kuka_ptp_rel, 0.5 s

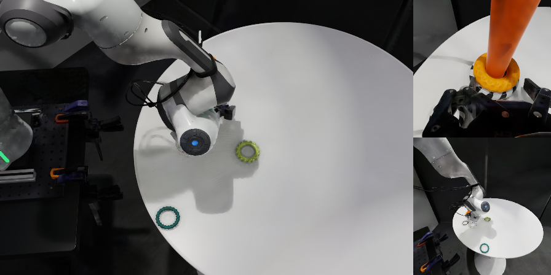R joints -9 35 1 -119 73 126 33, 564 73 36, 15 75 -64, 98 -19 0, 88. Camera 494 -744 1210, 4 51 -86, 100 -8 0

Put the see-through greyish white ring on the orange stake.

PTP_REL {A1 -7.71, A2 -1.47, A3 -6.22, A4 -0.90, A5 -8.31, A6 -8.18, A7 -3.80}
